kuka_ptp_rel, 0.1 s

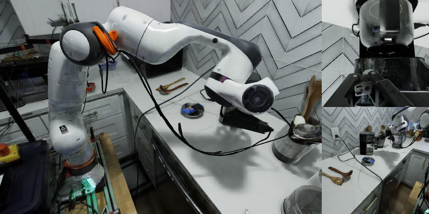R joints 5 18 -40 -102 79 112 -108, 689 -196 195, 66 54 -53, -62 78 3, 58. Camera 121 -558 579, 36 73 -58, 89 -45 -2

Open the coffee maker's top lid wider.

PTP_REL {A1 -0.14, A2 0.07, A3 0.07, A4 0.15, A5 -0.02, A6 -0.23, A7 0.28}
GRIP(58.1)
